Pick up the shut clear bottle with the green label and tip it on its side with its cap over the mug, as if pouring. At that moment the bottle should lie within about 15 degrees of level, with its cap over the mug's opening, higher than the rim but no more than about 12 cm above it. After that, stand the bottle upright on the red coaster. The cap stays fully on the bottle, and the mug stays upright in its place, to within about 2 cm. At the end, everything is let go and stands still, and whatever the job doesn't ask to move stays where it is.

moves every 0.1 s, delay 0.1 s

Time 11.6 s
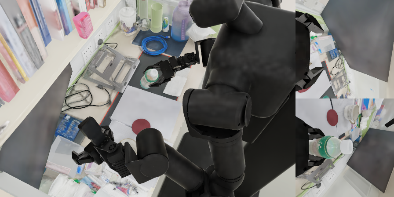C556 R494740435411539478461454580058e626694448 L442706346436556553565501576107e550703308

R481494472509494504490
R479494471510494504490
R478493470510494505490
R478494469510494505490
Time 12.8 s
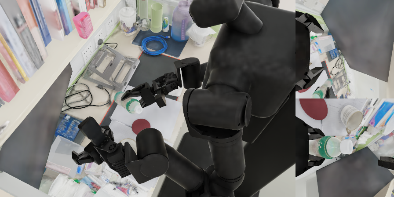C556 R471739400412537472454419537058e600705444 L442706346436556553565501576107e550703308

R479496470510494505490
R478498469513493505490
R482497474510494504490e469501502
R482497476510493504490e468500505
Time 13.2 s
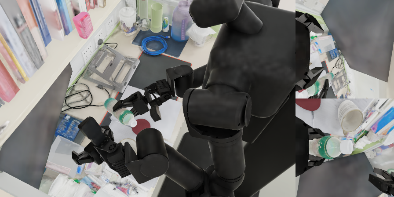C556 R463739388412537470456412519058e589707442 L442706346436556553565501576107e550703308

R482499477513492505490
R485498480510494505490
R488497481509495504490
R489498484509495504490e476497504
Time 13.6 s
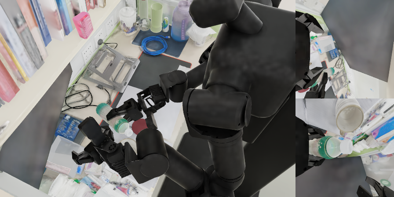C556 R458740380413538467460408501058e578707443 L442706346436556553565501576107e550703308

R490497486508495504490e476496506
R491497490507495504490
R493499493507496503490
R494498492507496503490
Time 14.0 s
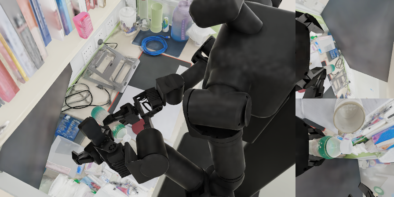C556 R455740376414538466464408489058e571705444 L442706346436556553565501576107e550703308

R494497492507496503490
R495498493506496503490e484495506
R495498493506496503490e484495507
R495499496508495504490
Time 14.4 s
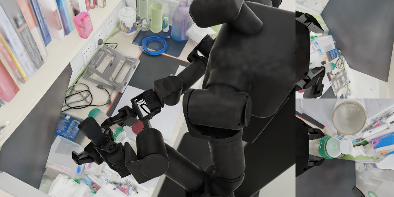C556 R454740373415538465467408478058e567704445 L442706346436556553565501576107e550703308

R496500498510495504490
R498499499506497503490
R498498499
R499498500
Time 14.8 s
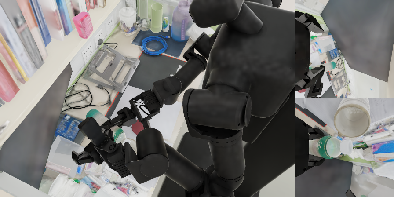C556 R453741372415539464472409468058e563703447 L442706346436556553565501576107e550703308

R499498500
R499497499
R499497499
R499498499
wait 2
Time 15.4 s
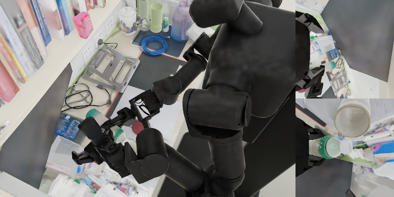C556 R452741372415538464472409468058e563703447 L442706346436556553565501576107e550703308

hold
R500498500496501497490
R501497500493501494490
R503496502489503490490
R506497505486504488490
R509497507485504488490
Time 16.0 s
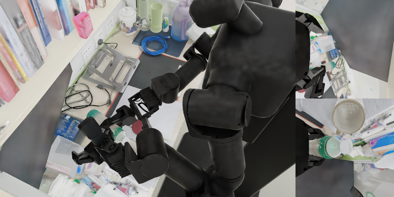C556 R453739372418542461463409480058e565703447 L442706346436556553565501576107e550703308

R512498508486504488490e510501510
R515498509486504488490e511500512
R516498510486504488490
R518499512485504488490
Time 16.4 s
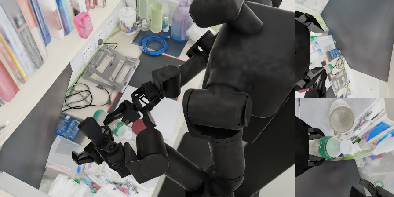C556 R458738374424547456447415501058e569704450 L442706346436556553565501576107e550703308

R519499513485504488490
R521501513486504487490
R521500512486504487490
R521502513485504488490
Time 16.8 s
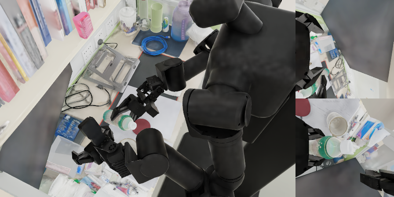C556 R466737378430550449434428522058e577705453 L442706346436556553565501576107e550703308

R521503514485504488490e522498511
R522505514486504487490e521498510
R521504514486504488490
R521505512486504488490
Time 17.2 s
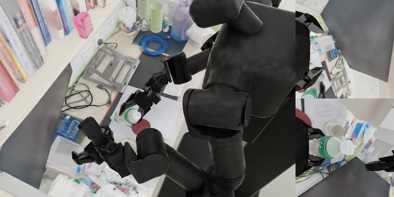C556 R474738383435549442425447539058e586704455 L442706346436556553565501576107e550703308

R520507512486504487490
R518507510485504487490
R517509511486504488490
R515511509486504488490
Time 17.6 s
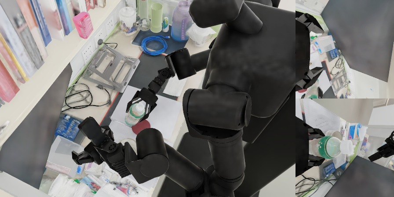C556 R482739387440547435420471552058e593704455 L442706346436556553565501576107e550703308

R513513508486504487490
R509513506488503489490
R505511503491503493490
R503510501493502495490
